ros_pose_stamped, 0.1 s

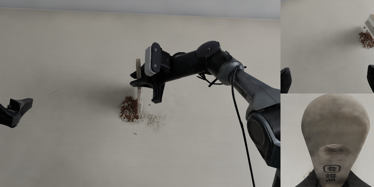R 370 22 152, 0 83 -55, 100 1 1, 19. L 236 285 304, 62 -24 -74, -37 -93 0, 99. Camera -9 -11 835, 44 2 -90, 5 -100 0
right_pose: {position: {x: 0.3702, y: 0.0220, z: 0.1523}, orientation: {x: -0.618, y: -0.628, z: -0.337, w: 0.332}}
right_gripper: {position: 0.0194}
left_pose: {position: {x: 0.2363, y: 0.2853, z: 0.3041}, orientation: {x: 0.917, y: -0.174, z: 0.352, w: 0.065}}
left_gripper: {position: 0.0986}

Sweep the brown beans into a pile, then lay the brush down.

right_pose: {position: {x: 0.3624, y: 0.0243, z: 0.1553}, orientation: {x: -0.611, y: -0.632, z: -0.331, w: 0.343}}
right_gripper: {position: 0.0000}
left_pose: {position: {x: 0.2363, y: 0.2855, z: 0.3039}, orientation: {x: 0.917, y: -0.175, z: 0.352, w: 0.065}}
left_gripper: {position: 0.0989}
